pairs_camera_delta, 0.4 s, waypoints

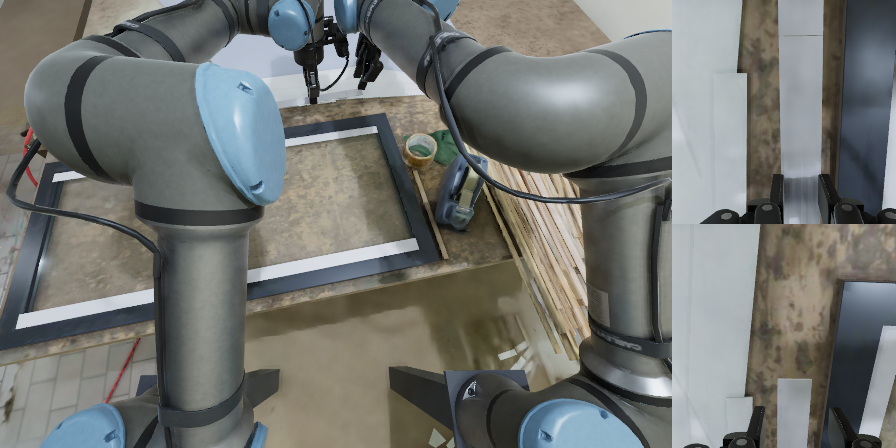R 67 -405 779, -26 45 86, 22 89 -40, 45. L -68 -365 795, 0 42 91, 22 89 -41, 26. Camera 650, 1 -41 -91

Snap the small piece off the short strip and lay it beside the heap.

R: position x=-6 y=+10 z=+23 rotation rx=+0.0 ry=+0.0 rz=-0.1 grip=-1 | L: position x=-1 y=-2 z=-2 rotation rx=+0.1 ry=+0.1 rz=+0.0 grip=-25
